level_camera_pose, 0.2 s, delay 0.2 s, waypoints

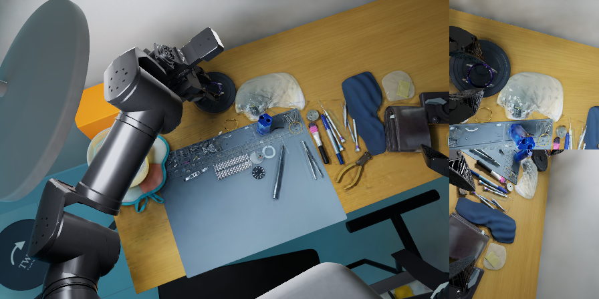R 443 806 262, -45 60 66, 83 2 55, 92. L -30 896 398, 46 86 22, 42 1 -91, 38. Camera 960, 0 96 27, 100 0 0
R611702316455560566583502555092 L492724349546586522542501409038

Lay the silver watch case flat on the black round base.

L492724351545586522543501410000
